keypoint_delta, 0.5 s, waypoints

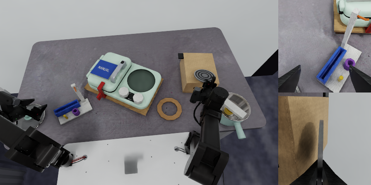R 335 711 471, 13 29 95, 4 -96 28, 6. L -463 666 327, 31 61 72, 92 0 -40, 71. Camera 865, -1 87 50, 100 1 0

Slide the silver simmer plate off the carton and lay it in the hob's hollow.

R468494505460494503457506499 L500500500505500499496501501
